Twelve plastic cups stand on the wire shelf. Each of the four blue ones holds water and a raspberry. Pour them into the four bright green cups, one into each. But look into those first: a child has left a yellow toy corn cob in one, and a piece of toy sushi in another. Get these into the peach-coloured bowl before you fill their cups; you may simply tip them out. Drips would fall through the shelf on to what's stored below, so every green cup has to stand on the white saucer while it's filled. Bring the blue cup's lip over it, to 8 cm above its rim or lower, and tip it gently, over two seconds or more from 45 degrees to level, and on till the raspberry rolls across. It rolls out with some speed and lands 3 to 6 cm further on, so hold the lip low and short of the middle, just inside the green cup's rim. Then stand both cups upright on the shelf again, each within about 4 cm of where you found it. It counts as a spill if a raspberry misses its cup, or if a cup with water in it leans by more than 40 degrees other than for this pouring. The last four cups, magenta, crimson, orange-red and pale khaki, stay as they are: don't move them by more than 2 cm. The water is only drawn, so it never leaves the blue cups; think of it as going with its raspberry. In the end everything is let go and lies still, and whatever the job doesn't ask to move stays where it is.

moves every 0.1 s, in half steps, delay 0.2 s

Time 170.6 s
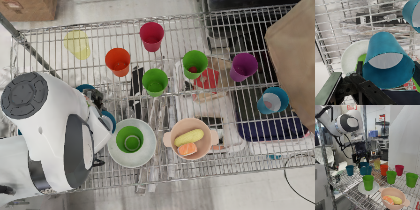C575 R466677281512599507504493600075e473557172

R503496503
hold
R503500497
R501500496
hold
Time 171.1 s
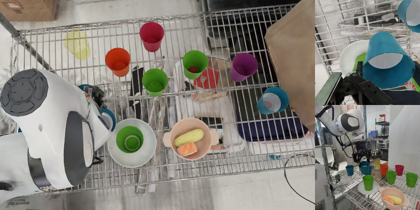C575 R466676282512599507507492599075e473557172

hold
hold
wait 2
R504496498505500509490
R508492496511500519490
R512488494518500532490
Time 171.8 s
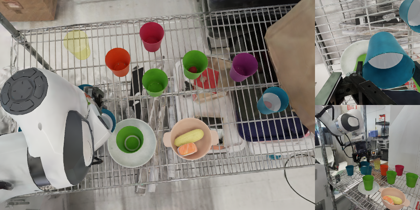C575 R466677282512599506507493599075e474556172

R514482486522498543490
R516480477522498549490
R514478470522500549490
R510480469521502548490
R507484469520502545490
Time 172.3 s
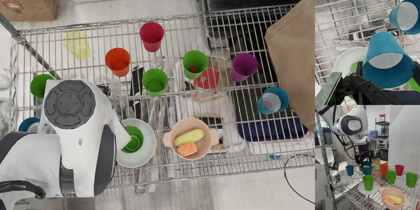C575 R467677285489598517512485598075e482553174

R507490472518502538490
R510494472518504532490
R513496474515504525490
R513498474514504521490
R515500476513504519490
